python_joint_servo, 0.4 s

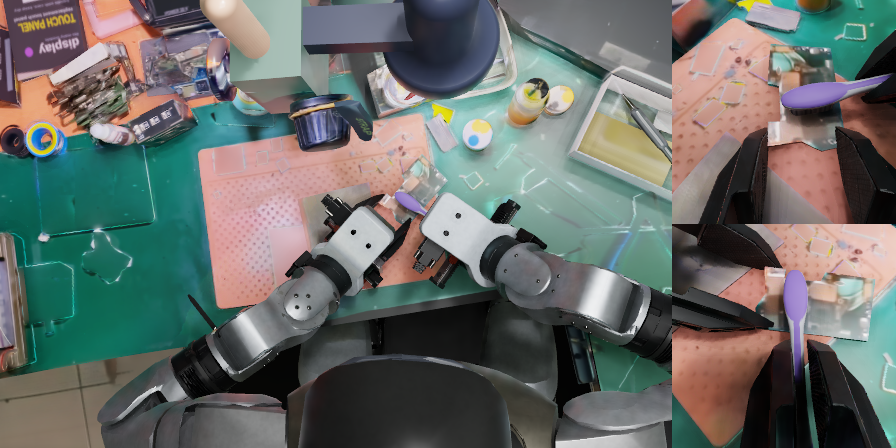R joints -20 -47 46 -43 52 52 -18, 184 -13 24, 41 59 -70, 82 -57 0, 7. L joints 1 47 -41 -40 -30 34 14, 193 32 12, 61 -54 -59, -68 -73 -3, 35. Camera 154 -12 865, 3 13 -99, 0 -99 -13
right.servo_j([-0.355, -0.817, 0.800, -0.750, 0.900, 0.905, -0.314])
right.gripper.move(0.007)
left.servo_j([0.018, 0.822, -0.714, -0.701, -0.529, 0.593, 0.245])
left.gripper.move(0.035)

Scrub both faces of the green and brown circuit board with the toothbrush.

right.servo_j([-0.353, -0.818, 0.805, -0.749, 0.907, 0.902, -0.308])
right.gripper.move(0.000)
left.servo_j([0.015, 0.818, -0.718, -0.708, -0.537, 0.606, 0.249])
left.gripper.move(0.000)
